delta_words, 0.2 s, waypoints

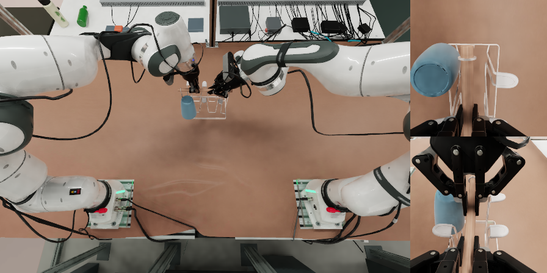R 15 702 467, -76 65 1, 2 0 100, 16. L -49 695 468, 16 99 0, 2 0 100, 15. Camera 937, -2 95 32, 100 2 0

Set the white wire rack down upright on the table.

R left 2 tipaway 0 close 16 L right 2 up 4 ccw 1 tipright 1 open 40
